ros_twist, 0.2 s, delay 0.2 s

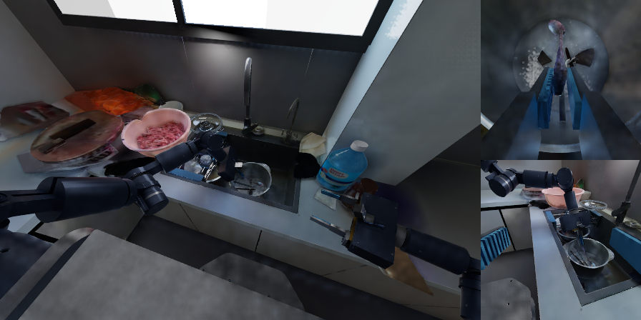R 407 -134 214, 28 93 -22, 96 -29 0, 92. L 614 169 -64, 12 -51 -85, -98 -20 -2, 12. Base. Head 17 50. Camera 149 24 661, 61 20 -77, 30 -95 -1

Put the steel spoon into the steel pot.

right_twist: {linear: {x: 0.000, y: 0.000, z: 0.000}, angular: {x: 0.00, y: 0.00, z: 0.00}}
right_gripper: {position: 0.091}
left_twist: {linear: {x: 0.001, y: -0.007, z: -0.048}, angular: {x: -0.03, y: 0.00, z: 0.01}}
left_gripper: {position: 0.000}
cmd_vel: {linear: {x: 0.000, y: 0.000}, angular: {z: 0.00}}
head: {pan: 0.00, tilt: 0.00}
